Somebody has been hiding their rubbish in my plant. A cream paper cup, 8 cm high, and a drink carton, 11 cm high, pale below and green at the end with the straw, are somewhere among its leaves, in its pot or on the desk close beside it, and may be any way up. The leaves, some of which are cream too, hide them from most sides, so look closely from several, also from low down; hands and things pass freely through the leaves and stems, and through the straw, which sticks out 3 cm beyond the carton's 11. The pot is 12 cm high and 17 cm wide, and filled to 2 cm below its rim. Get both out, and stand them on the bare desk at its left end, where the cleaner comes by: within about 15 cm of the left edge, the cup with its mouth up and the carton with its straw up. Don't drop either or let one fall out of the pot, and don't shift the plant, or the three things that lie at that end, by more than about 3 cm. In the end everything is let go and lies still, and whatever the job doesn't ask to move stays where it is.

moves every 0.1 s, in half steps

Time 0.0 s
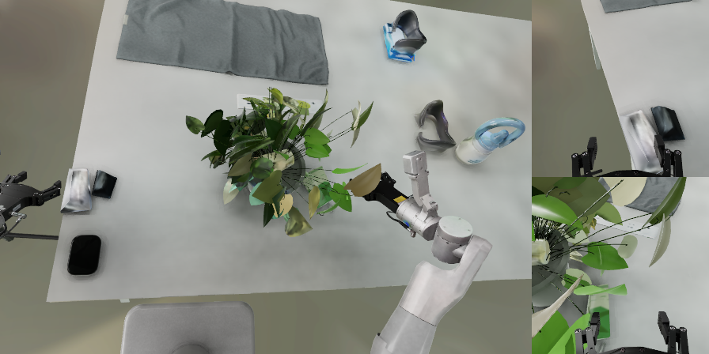C564 R599679337465556575590498544070e591669221 L409690322516560578598499480070e423680203

L509498507502502498500e500500504
L537490525503506494500e501500514
L577478547509512489500e501502530
L617466565513520485500e502502546
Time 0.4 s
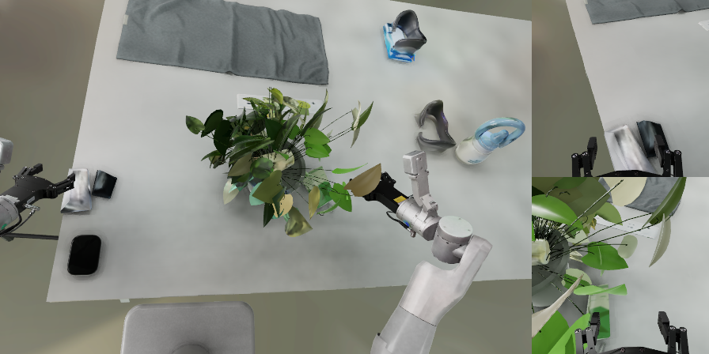C564 R599679337465556575590498544070e591669221 L420687328525556579596494474070e423680207

L650456574512526481500e504500560
L678444575512530479500e505496572
L699436567512532479500e506492580
L714436552508534479500e506486584
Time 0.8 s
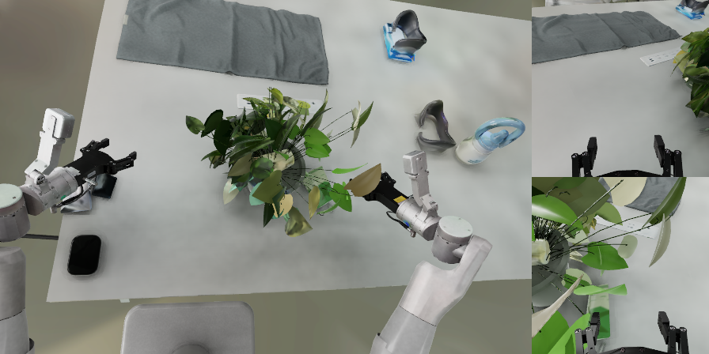C564 R599679337465556575590498544070e591669221 L456676342548544576587482454070e423678220

L720438533504536482500e506480588
L716446513501538488500e507474590
L706460494497536494500e507468590
L689478478494534501500e506462584
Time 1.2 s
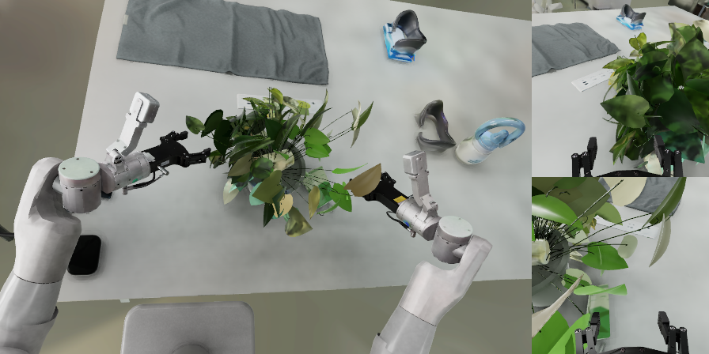C564 R599679337465556575590498544070e591669221 L498667343569540560571474435070e425673237

L667496464491530507500e505460578
L639510459491526511500e505458572
L610522457491522515500e506458562
L581530464492518517500e505462552
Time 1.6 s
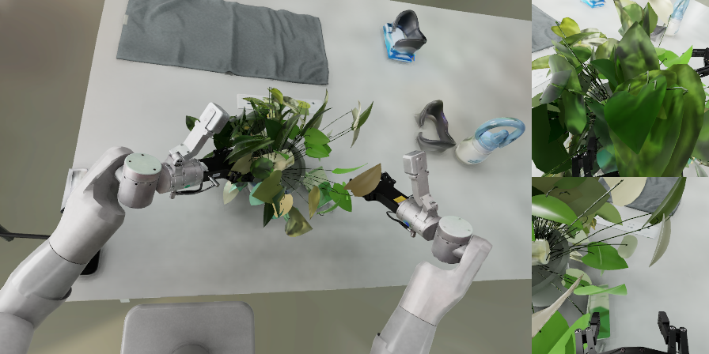C564 R599679337465556575590498544070e591669221 L524670334575549544561473426070e426666250

L559530470494514517500e504466544
L536526478495508515500e503474532
L519516488499504508500e502484518
L508506495e501494508
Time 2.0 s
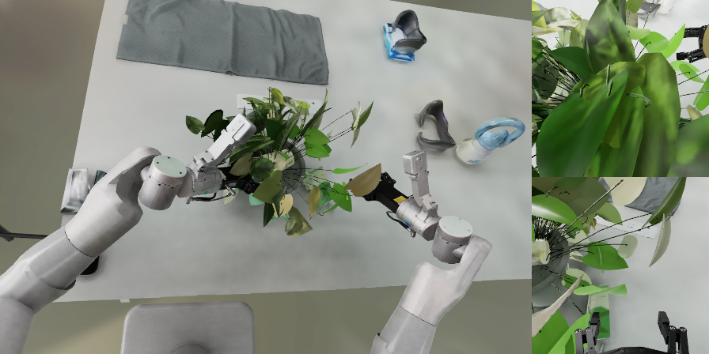C564 R599679337465556575590498544070e591669221 L531675330574556539559475423070e426661255

hold
hold
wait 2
L502502504500500500494
L507506507500500500494
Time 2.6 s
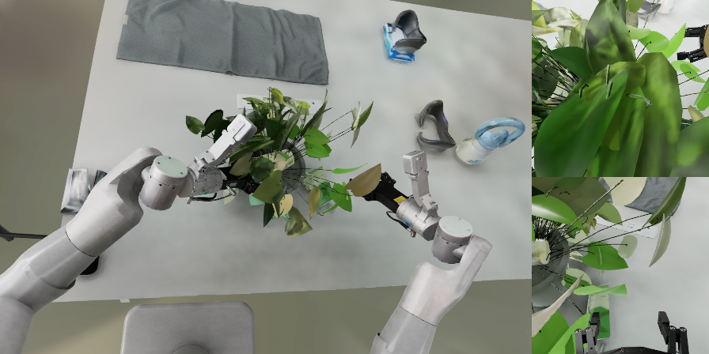C564 R599679337465556575590498544070e591669221 L531675331573556539559475423067e426661256

L513510509500500502488
L519510508500502500488e504484518
L521510508500502500488e502480520
L515516513500500502488
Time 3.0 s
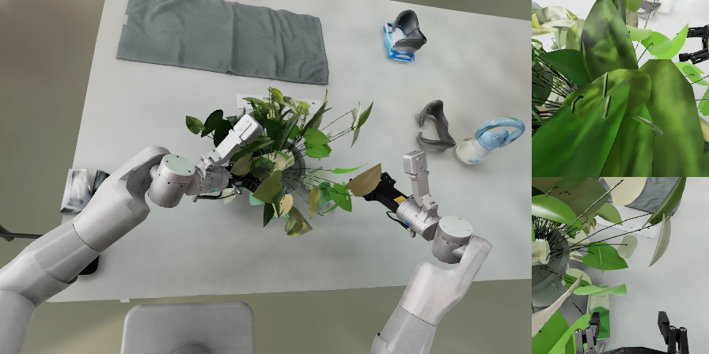C564 R599679337465556575590498544070e591669221 L535677332573556539559475423052e427659258

L521518514500500502488
L527518513500500500488
L521512508500500500488
L517512506498500500491e507488513
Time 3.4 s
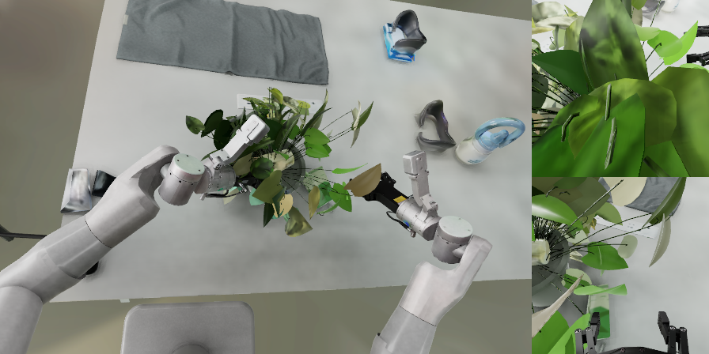C564 R599679337465556575590498544070e591669221 L538681335573556539560475424036e430658260

L517510506500502500495e505486514
L515510509
L515508505
L514506503
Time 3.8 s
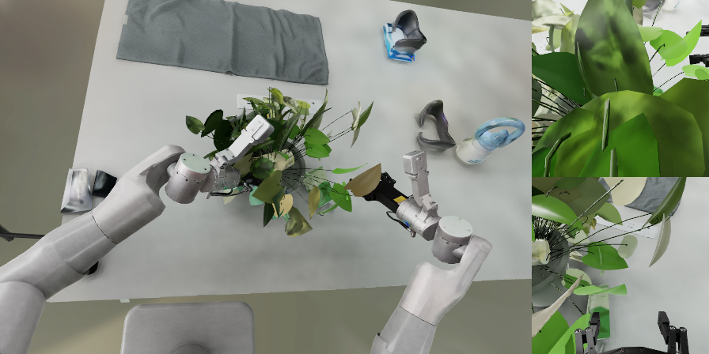C564 R599679337465556575590498544070e591669221 L541682336573556539559476423033e432656262

L508504501
L508504501
L510504503
L512506503
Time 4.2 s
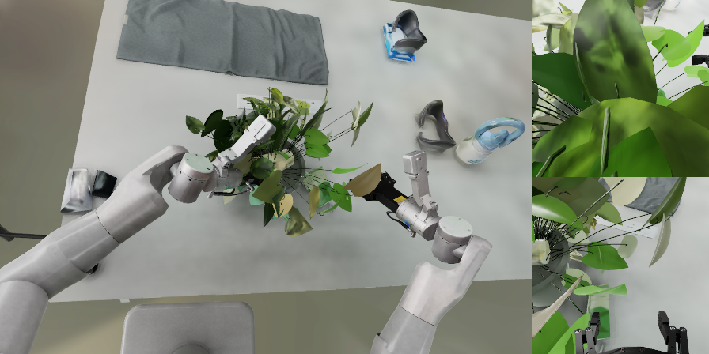C564 R599679337465556575590498544070e591669221 L542684337573556539559476423033e433656262

L510502501
L506500499e497490506
L504498498e495492507
hold
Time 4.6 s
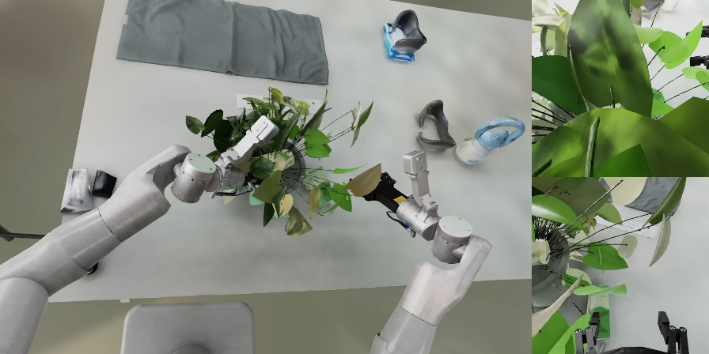C564 R599679337465556575590498544070e591669221 L543684337573556538559476423033e433655263

hold
hold
hold
hold
L500500500500500500494
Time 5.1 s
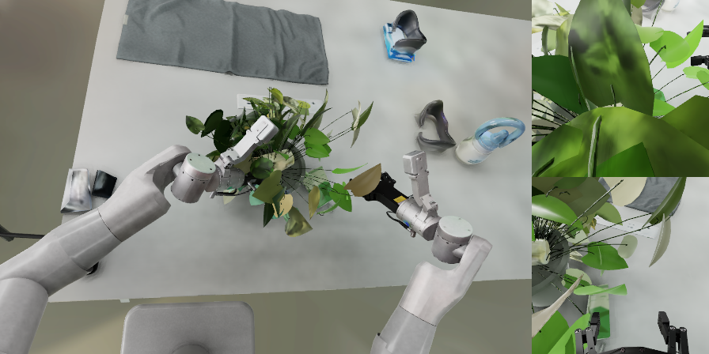C564 R599679337465556575590498544070e591669221 L543684337573556538559476423032e433655263

L500500500500500500494
L500500500500500500488
L500500500500500500488
L500500500500500500488
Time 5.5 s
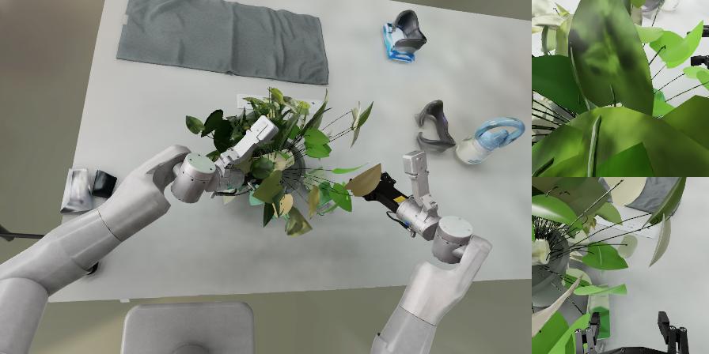C564 R599679337465556575590498544070e591669221 L543684337573556538559476423018e433655263

L500500500500500500489
L500500500500500500491
L500500500500500500493
L500500500500500500495
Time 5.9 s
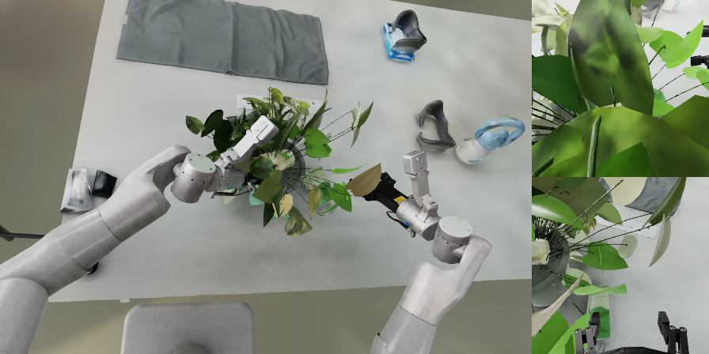C564 R599679337465556575590498544070e591669221 L543684337573556538559476423004e433655263

hold
hold
hold
L500488500500498500504
L500476500
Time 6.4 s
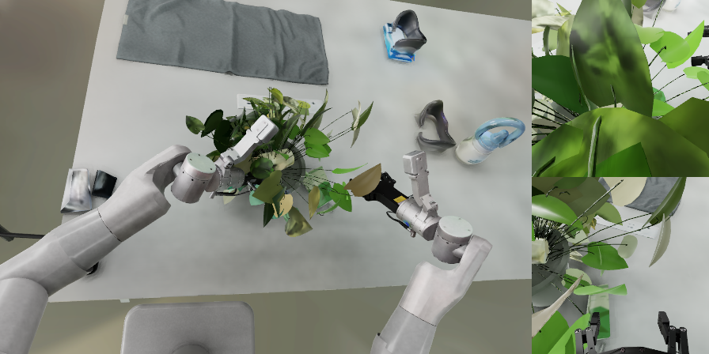C564 R599679337465556575590498544070e591669221 L543683337573557539560476423004e433654263

L502460500
L502450500
L504450500
L504458500
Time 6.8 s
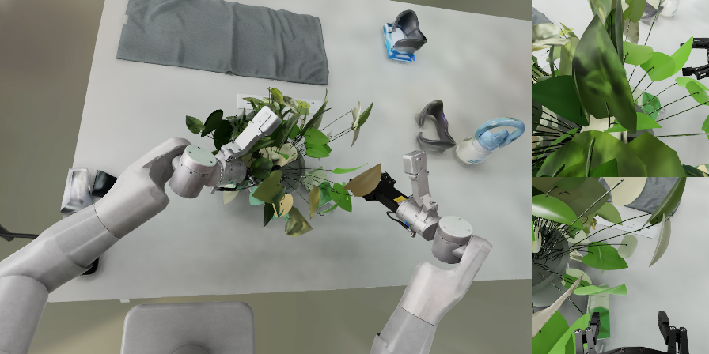C564 R599679337465556575590498544070e591669221 L543675337573557539560476424004e433653265

L504476500e495484511
L504488500e493488509
hold
hold
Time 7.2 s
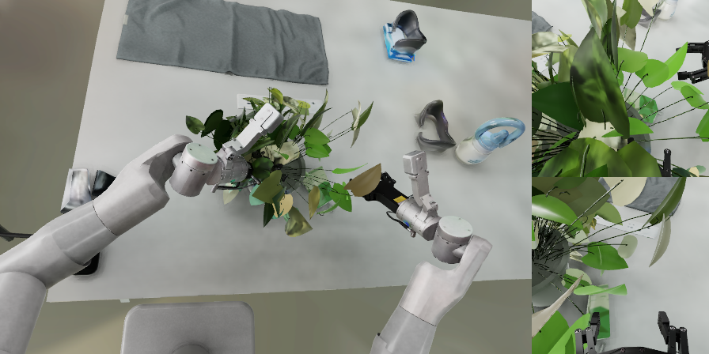C564 R599679337465556575590498544070e591669221 L543673337573556539560476423004e432651266

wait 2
L482498504503506506500
L467498507503512512500
L443494517508516519500
L429494519510520525500
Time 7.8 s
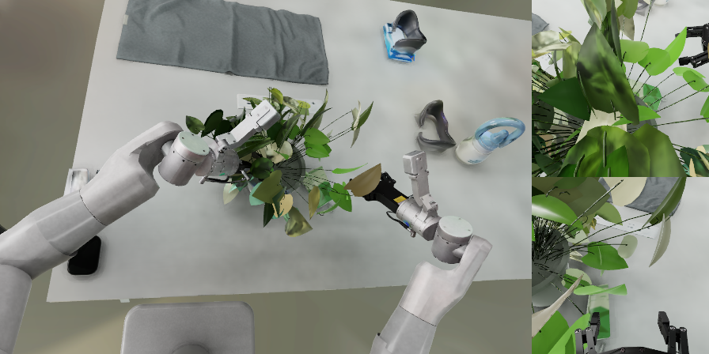C564 R599679337465556575590498544070e591669221 L536672337571562533553484417004e427644269

L449494517508512517500e464440520
L449494517508514517500e468436519
L437500514508520523500
L446494519508512517500
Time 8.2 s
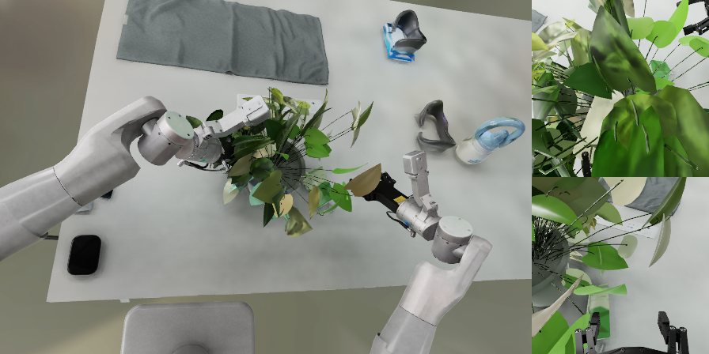C564 R599679337465556575590498544070e591669221 L525672340566569529545495411004e420632272

L447494517508514517500
L439498512508522523500
L448496519508512519500
L448496519508512519500
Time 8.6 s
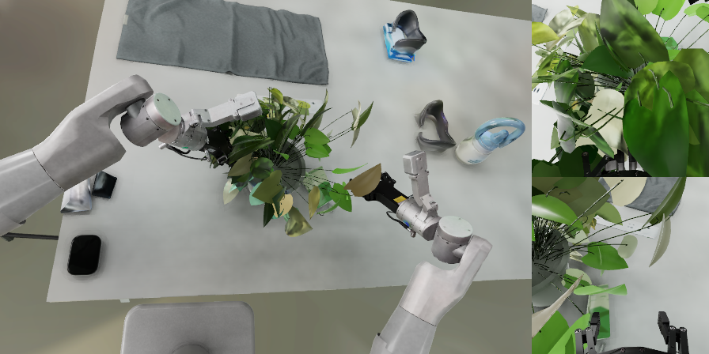C564 R599679337465556575590498544070e591669221 L515671342560576525534505406004e417622274

L439502512506520524500
L447496517506514518500
L447496517508514517500
L437502514508520523500
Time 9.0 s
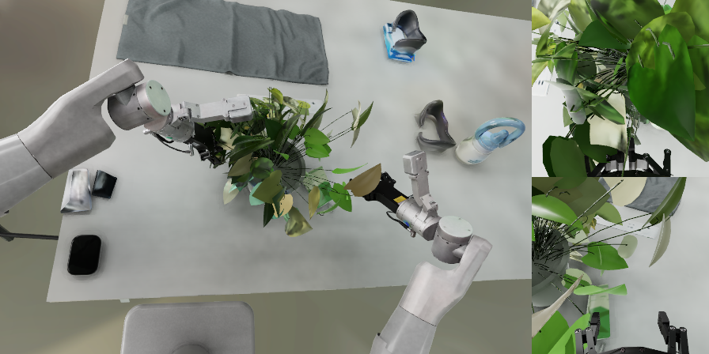C564 R599679337465556575590498544070e591669221 L505672344552583522520513403004e416614274

L449498515506512518500
L449498515508512517500
L437504512508520523500
L449502513506514518500
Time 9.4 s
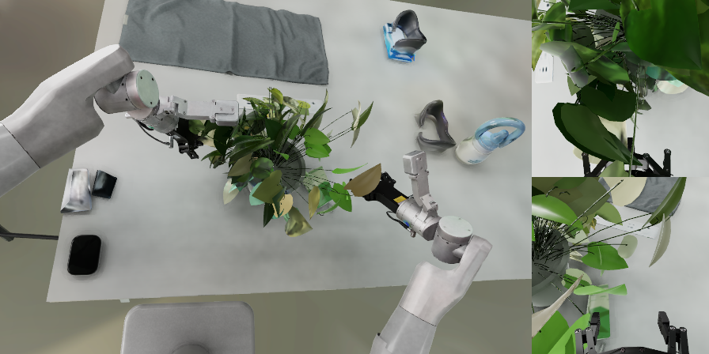C564 R599679337465556575590498544070e591669221 L494672347542588521506520402004e415607274

L449502515506514518500
L437508514508520523500
L451504513506514518500
L451504511506514516500
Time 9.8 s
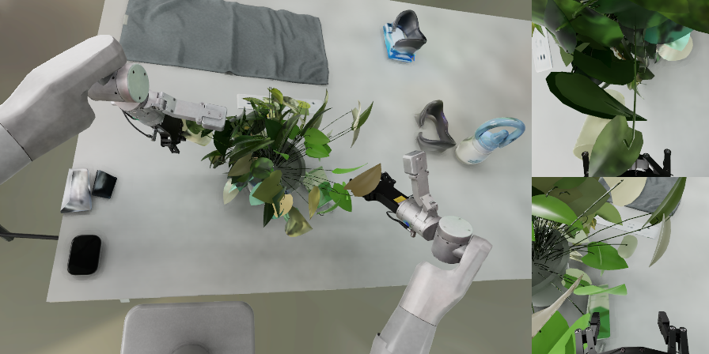C564 R599679337465556575590498544070e591669221 L483673349533592520492525403004e414603273

L437510514508520521500
L451508511506514518500
L451508511506514518500
L439512512508520523500
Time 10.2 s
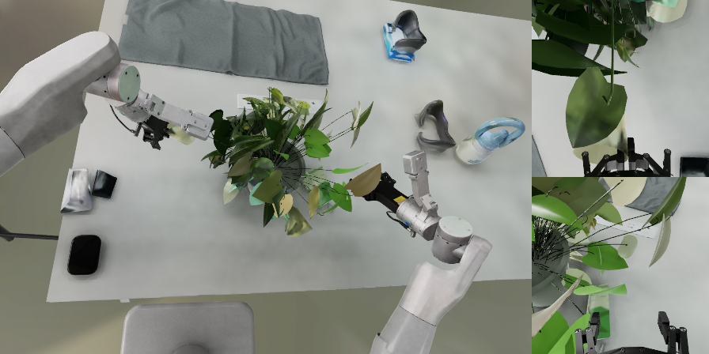C564 R599679337465556575590498544070e591669221 L473675351523595522475527407004e414601273

L449510511506512518500e500476496
L449510511506512516500e500476496
L435510516508520523500
L451510511506514518500
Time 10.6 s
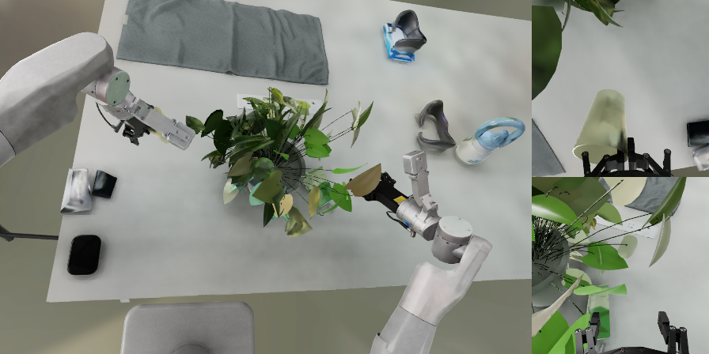C564 R599679337465556575590498544070e591669221 L462678354513596524461528412004e413597272

L451512511506514518500
L439516514508520523500
L451514509506514518500
L453514509506514516500
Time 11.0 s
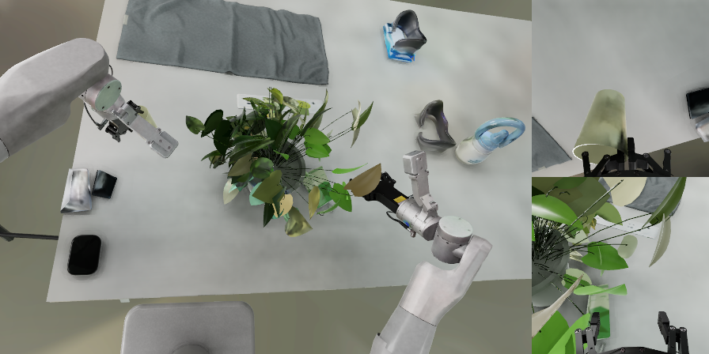C564 R599679337465556575590498544070e591669221 L451680356503596528448526419004e412596271

L441518514508520521500
L451516509506514518500
L450516507506514518500
L441518512508520521500
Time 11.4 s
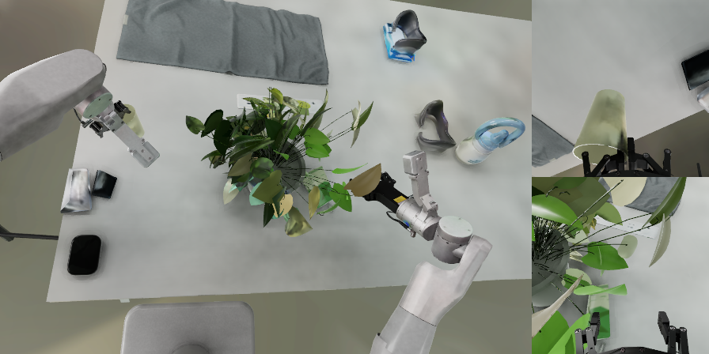C564 R599679337465556575590498544070e591669221 L441684359494594534435522428004e410596270

L450518507506514518500
L451518509506514518500
L443520513508520521500
L450518507504514516500
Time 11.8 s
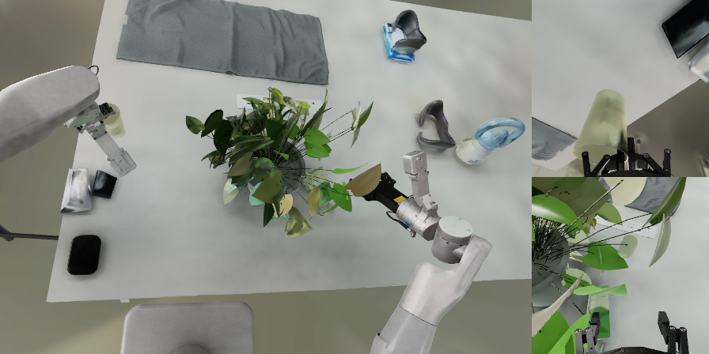C564 R599679337465556575590498544070e591669221 L430687361486591539424516437004e408596269

L460526504503512514500
L463530508505512514500
L468532499501508510500
L484532498501504506500e492530501
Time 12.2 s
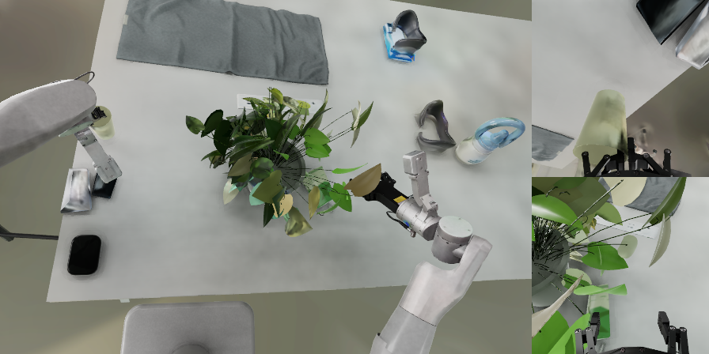C564 R599679337465556575590498544070e591669221 L423692362482588544418511443004e407598269

L492532501e492534501
L498536496
L498528498
L498518500500500502500
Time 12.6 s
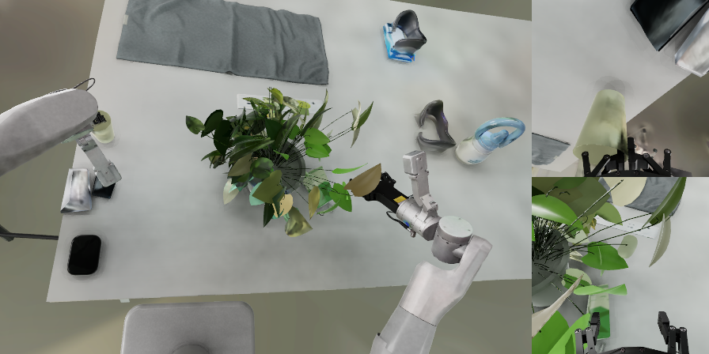C564 R599679337465556575590498544070e591669221 L422697362481588544418511443004e407602269

L500516500
L502516500
L502516500
L502516500
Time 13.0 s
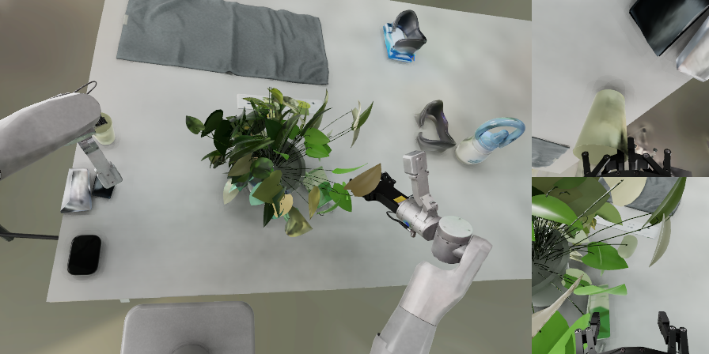C564 R599679337465556575590498544070e591669221 L422699362481588544418510443004e407604270

L502516500e498518500
L500514498e496518498
L502510496
L498504498
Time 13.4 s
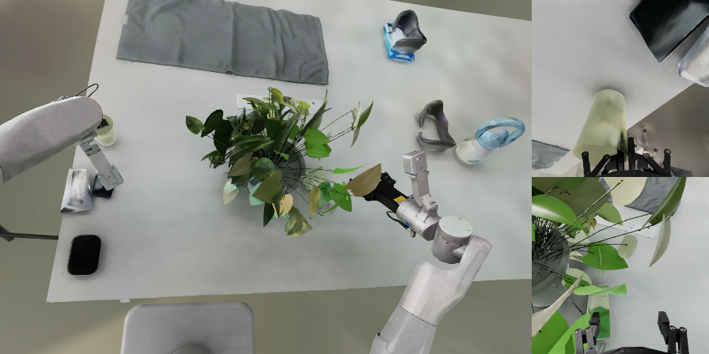C564 R599679337465556575590498544070e591669221 L422701362481588544418510444004e407606270

hold
hold
L500502500498500500529
L500502500498500500529
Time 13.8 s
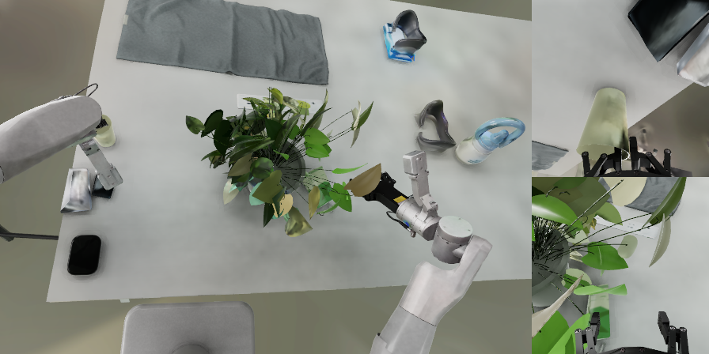C564 R599679337465556575590498544070e591669221 L422701362480588543418510443018e407606270

L502500500500500500522
L504502498500500500505
hold
hold
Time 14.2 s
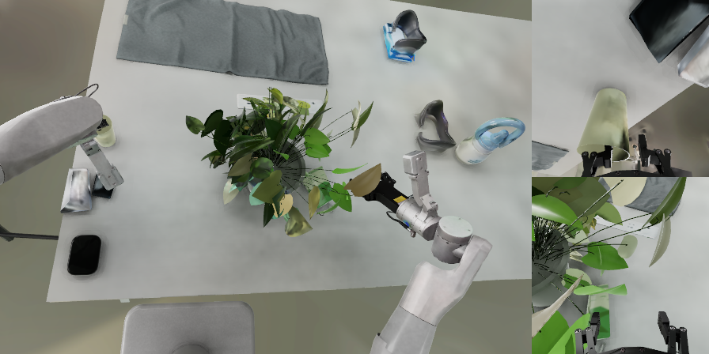C564 R599679337465556575590498544070e591669221 L422701362480588543418510443032e407606270

hold
L503484494
L507470485
L498440482502500498538
L488424479502500498538
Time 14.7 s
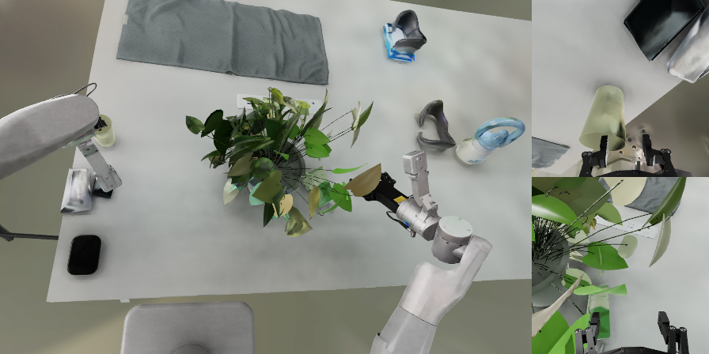C564 R599679337465556575590498544070e591669221 L422695358481588543418509443052e403602267

L464408483502500500527
L449404489502500500509
L435402492
L433404492
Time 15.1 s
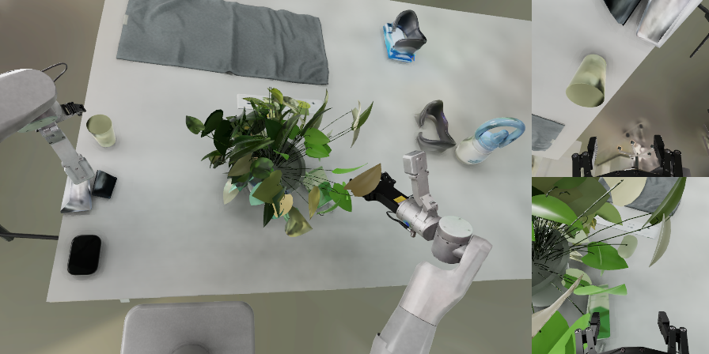C564 R599679337465556575590498544070e591669221 L412677355481588542418509444069e396594259

L443420495
L455434496
L476464498
L490484501
